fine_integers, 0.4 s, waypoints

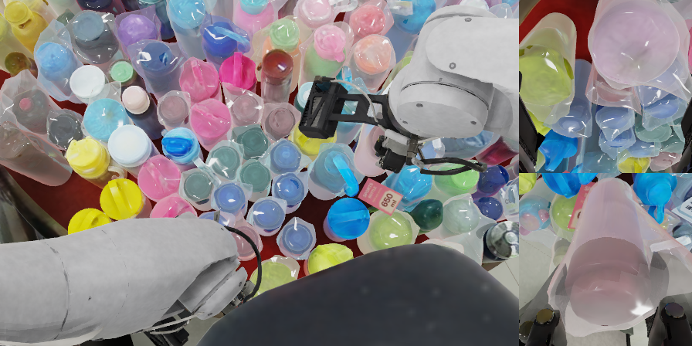R 319 -203 353, 0 0 -100, 81 -59 0, 55. L 241 81 206, 0 0 -100, 89 46 0, 105. Camera 194 21 1049, 20 -7 -98, -31 -95 0
31947,-20331,35274,-27961,-14244,-19,5481,24104,8067,20550,-16278,-26865,-74,10508

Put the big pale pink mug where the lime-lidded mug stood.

31959,-20342,35280,-27967,-14242,-24,1412,25463,9899,20901,-16052,-27000,-20,10606
